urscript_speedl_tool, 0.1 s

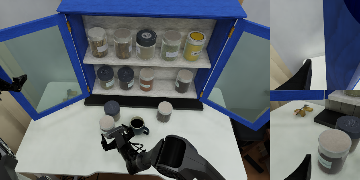R -98 802 384, -47 38 80, 86 1 50, 99. L -470 517 481, 15 40 90, 97 10 -20, 99. Camera 965, 0 79 62, 100 0 0

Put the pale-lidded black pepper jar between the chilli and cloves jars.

speedl(in_tool([0.000, 0.000, 0.000, 0.00, 0.00, 0.00]), a=5) # right
rq_move(0) # right
speedl(in_tool([0.004, 0.004, 0.001, 0.02, -0.01, 0.01]), a=5) # left
rq_move(0) # left
